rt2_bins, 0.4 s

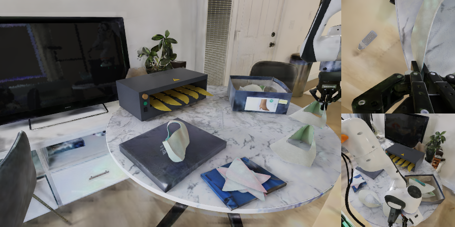R 293 -413 74, -13 1 -99, 90 43 -12, 7. Camera 144 627 445, 69 -56 -45, -64 -77 -2

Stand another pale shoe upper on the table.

0 127 128 128 128 127 128 255
